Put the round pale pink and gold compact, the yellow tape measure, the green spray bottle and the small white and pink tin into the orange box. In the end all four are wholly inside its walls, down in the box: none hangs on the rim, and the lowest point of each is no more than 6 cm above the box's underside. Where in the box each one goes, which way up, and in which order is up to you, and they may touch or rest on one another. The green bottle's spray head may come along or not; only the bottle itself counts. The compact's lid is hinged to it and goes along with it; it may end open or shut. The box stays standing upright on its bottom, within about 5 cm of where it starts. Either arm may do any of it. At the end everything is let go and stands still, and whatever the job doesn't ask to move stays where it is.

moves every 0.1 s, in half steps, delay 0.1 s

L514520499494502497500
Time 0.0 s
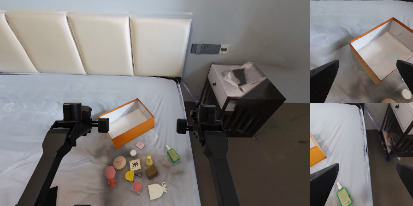C546 R552641357505565576600499494086 L432641358499565576600503499085

L554572492476508487500
L607638473451516479500
L640686439431518477500
L644702393420518483500
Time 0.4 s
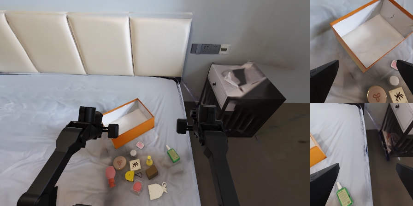C546 R552641357505565576600499494086 L453669349514587548599489491085

L624690359418514495500
L590660344426510506500
L555618360441506513500
L523568409463502511500
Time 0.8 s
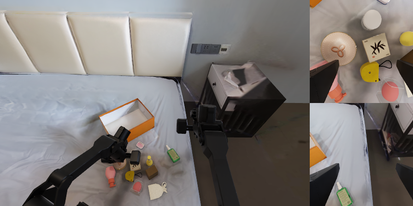C546 R552641357505565576600499494086 L469697321512599503599488491085

L507526465485500505500
L501506494
hold
hold
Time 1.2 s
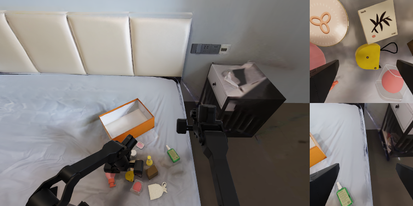C546 R552641357505565576600499494086 L470699319511599499599489491085

hold
L502512498500500498475
L504522499500500498475
L504530499500500500489
L504528501500498500509
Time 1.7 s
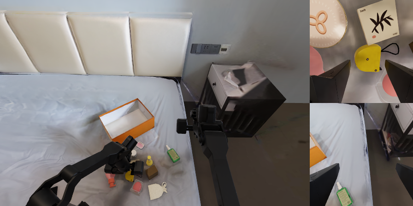C546 R552641357505565576600499494086 L470703318511599499599489491063

L504528499
L504528499
L502520500
L502510500
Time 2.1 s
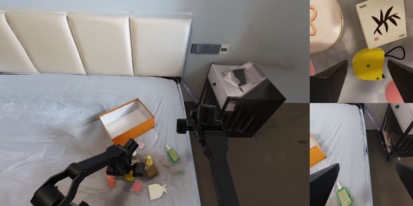C546 R552641357505565576600499494086 L471708318512599499599488492059

L502504500500500500467
L500502500500500500467
L498502498500500500480
L500500500500500500485
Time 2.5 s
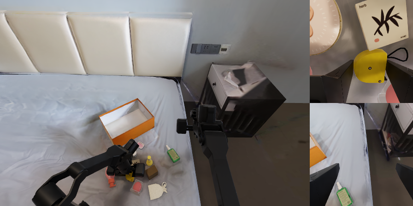C546 R552641357505565576600499494086 L471708318511599499599489492042

L500500500500500500485
L500500500500500500485
L500470502
L502440502502496498490
L502422533507486495490
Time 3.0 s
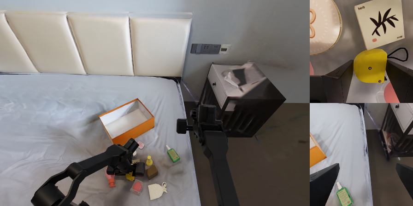C546 R552641357505565576600499494086 L471703319512599499599488492042

L497422560509476494490
L494426584514470492490
L492434588512470492490
L491438590512472492490
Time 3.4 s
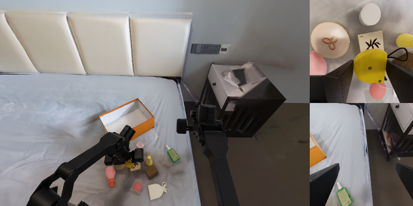C546 R552641357505565576600499495086 L470687336516598511598483512042

L491436590514472492490
L494438588511474494490
L493436590511476494490
L491436590512476492490
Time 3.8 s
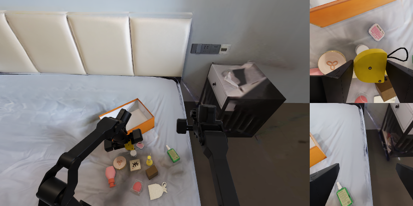C546 R552641357505565576600499495086 L469675354518596522593477528042

L491436590514478492490
L491436590514478492490
L491436590512480492490
L492436588512480492490
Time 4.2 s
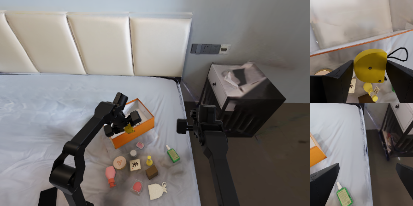C546 R552641357505565576600499495086 L468663372519593532587469539042

L492434588514482492490
L494460552507488495490
L499486516
hold
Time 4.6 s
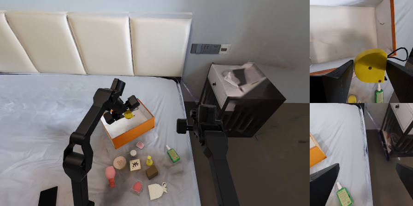C546 R552641357505565576600499495086 L467657381519591537583465544042

hold
hold
hold
L500526508496500501490
L501598529483496505490
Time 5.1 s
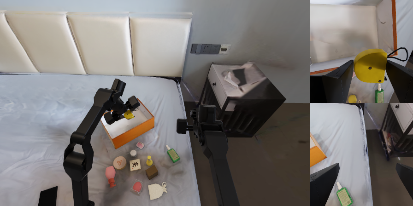C546 R552641357505565576600499495086 L467661382518592535583467544042

L499684538464492509490
L494734529455492510490
L490722508457492510490
L488652498472494507490
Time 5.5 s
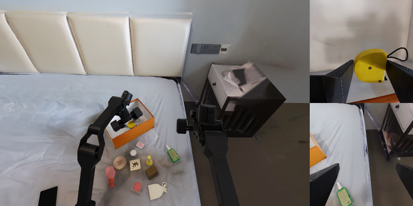C546 R552641357505565576600499495086 L466699386511599511582485555042

L494564497489498502490
L500510500
hold
hold
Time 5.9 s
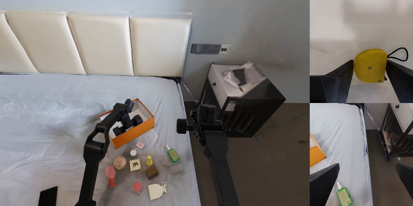C546 R552641357505565576600499495086 L465707385510599507582488556042

hold
hold
L500500500500500500518
L498502500500500502518
L500500500500500500515
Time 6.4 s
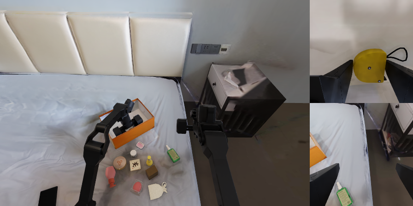C546 R552641357505565576600499495086 L465707385510599507582488556061

hold
L493468497
L482436497
L472408485510508502500
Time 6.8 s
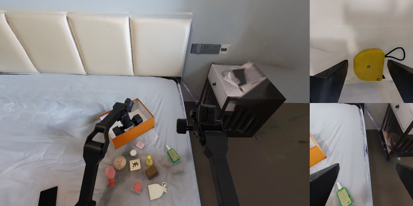C546 R552641357505565576600499495086 L464701385510599507582488556058

L469402470520518502500
L469410449526524503528
L471420438526526503528
L469432425526526505515
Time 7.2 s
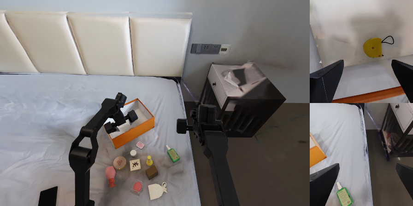C546 R552641357505565576600499495086 L457681374511597522590481539088

L470436419527526507500
L471440415527524509500
L471440415527524509500
L483464450515514505500
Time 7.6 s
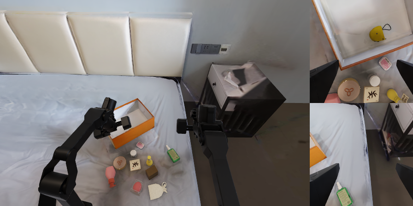C546 R552641357505565576600499495086 L451669359512592537596480520086

L493488484506506503500
hold
hold
hold
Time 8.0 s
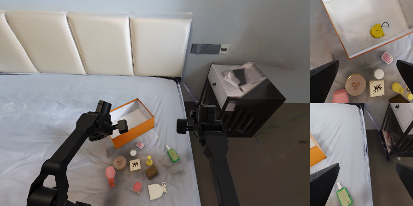C546 R552641357505565576600499495086 L451668358511592538596481518086

L505508495500504502500
L510526481499514508500
L517552465499526516500
L522572447498538524500
L523586433499546528500
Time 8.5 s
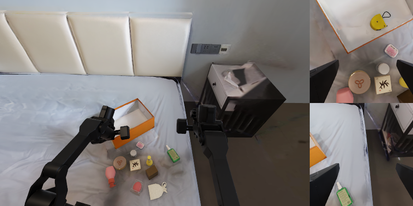C546 R552641357505565576600499495086 L454679349508593535600493498086

L516592424498550530500
L509590422498548530500
L501578429499544526500
L499560443500536520500
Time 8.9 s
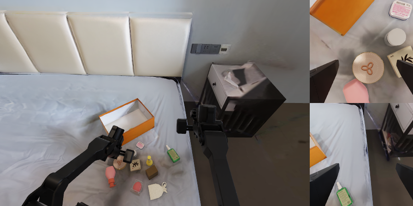C546 R552641357505565576600499495086 L456696335501595533593511466086

L496536465499522514500
L499514486499508506500
hold
hold
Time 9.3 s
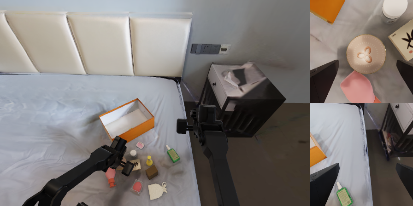C546 R552641357505565576600499495086 L455699331499595532590515460086

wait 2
L499510504
L499522508
L500530510
L500528510
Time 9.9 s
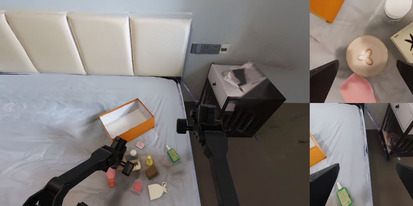C546 R552641357505565576600499495086 L455702333499595532591515460086

L500528510
L500528510
L501518506
L500510502
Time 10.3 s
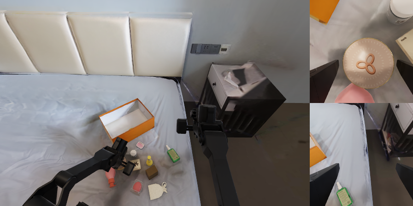C546 R552641357505565576600499495086 L456707335499595533591515460086

L500502500502500500460
L500502500500500500460
L500500502500500500471
L500500500500500500474
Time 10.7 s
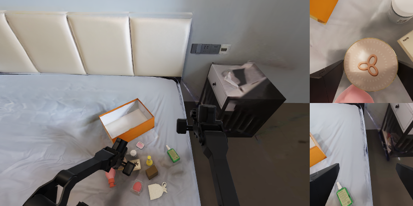C546 R552641357505565576600499495086 L455707335499595533591515460069

L500500500500500500474
L502500500500500500474
L506466503
L511430504500504500490
L515400515
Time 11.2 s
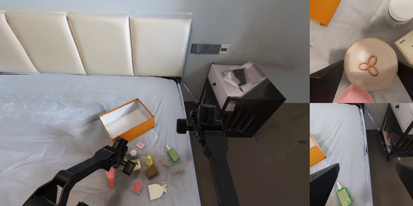C546 R552641357505565576600499495086 L457699335499595532590515459069

L514392523
L510392547502490500490
L507402562502482500490
L501416582504472501490
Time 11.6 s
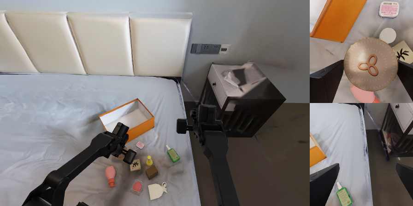C546 R552641357505565576600499495086 L459680344497594533592515464069

L497424591504466501490
L494430595504462499490
L494430595504464501490
L494430597506464501490
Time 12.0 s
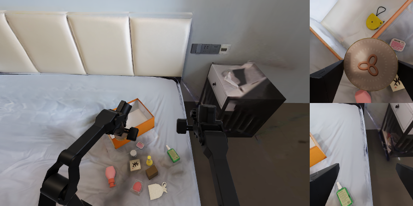C546 R552641357505565576600499495086 L459664365488593534598516490069

L494430597508464501490
L497458557504480501490
L499488516502494500490
hold
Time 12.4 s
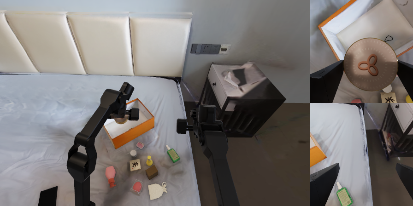C546 R552641357505565576600499495086 L458658375483592535598517503069

hold
hold
hold
hold
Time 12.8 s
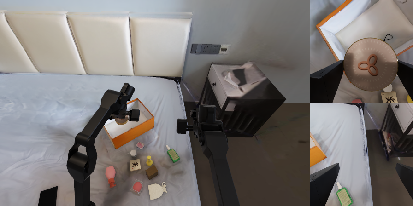C546 R552641357505565576600499495086 L458658375483592535598517503069

hold
L499518514498494500490
L495568546496482497490
L488630577495466495490
L477680587495456495490
L469696578495452495490
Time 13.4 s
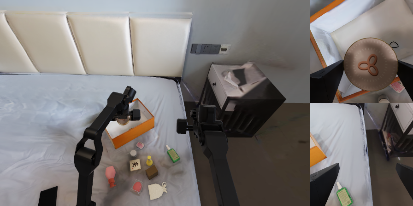C546 R552641357505565576600499495086 L456680387479593528596515522069

L467676555496458497490
L476618530498472498490
L490550512498488500490
L497508504
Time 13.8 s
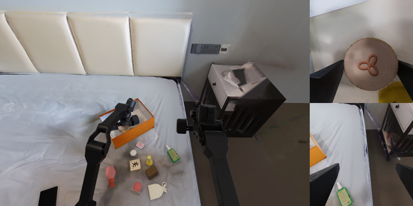C546 R552641357505565576600499495086 L451706394474594521590515542069

hold
hold
hold
hold
L500500500500500500518
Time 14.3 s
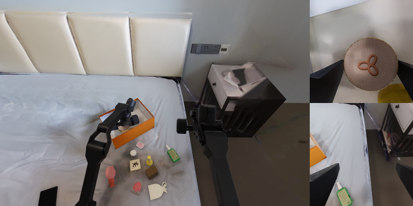C546 R552641357505565576600499495086 L451706394474594521590515542069

L502504498500502500518
L500502500500500500517
hold
L511468494501498494500
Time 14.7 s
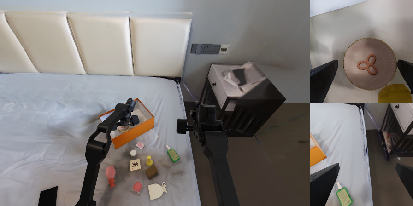C546 R552641357505565576600499495086 L451706394474594521590515541086

L521434488502496488500
L538410473504492478475
L550404463506490471476
L562414453504490468488
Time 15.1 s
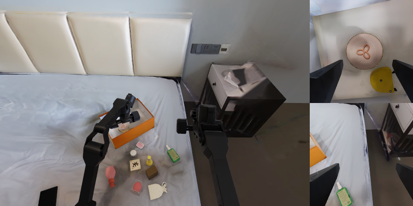C546 R552641357505565576600499495086 L459688389488597523588500547058

L568422444500492467509
L571426438498494467500
L573428436498496467500
L542458461500498480500
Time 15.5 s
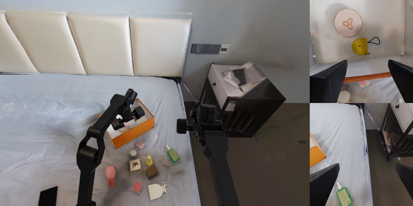C546 R552641357505565576600499495086 L472674378507597523584482551061

L512486488499500494500
L496502501
hold
hold
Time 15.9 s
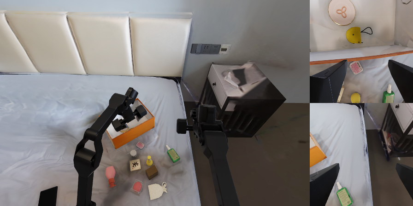C546 R552641357505565576600499495086 L473673377509597522584480551061

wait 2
L538516493495502493500
L628556469479510480500
L724598426459518468500
L763620377444520465500
